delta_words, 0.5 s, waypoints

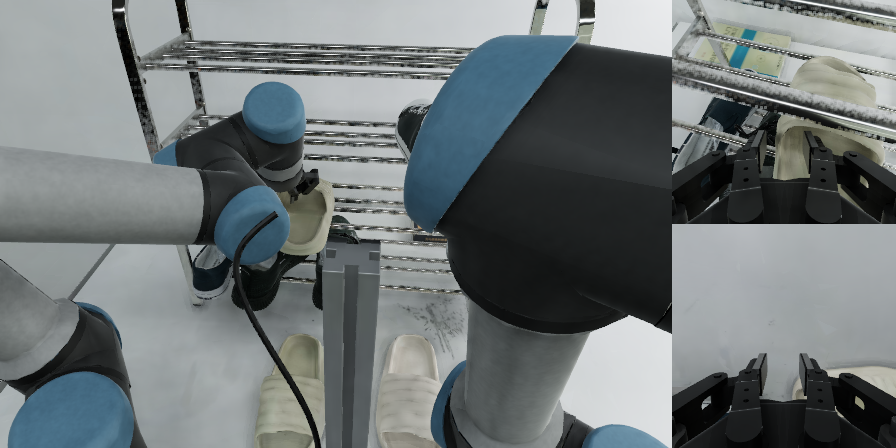R 417 509 551, -1 100 -1, -12 -1 -99, 30. L -102 419 700, -10 79 61, 99 0 16, 34. Camera 693, 0 57 82, 100 0 0

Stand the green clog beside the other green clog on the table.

R near 1 L left 2 down 12 away 8 tipaway 0 close 3
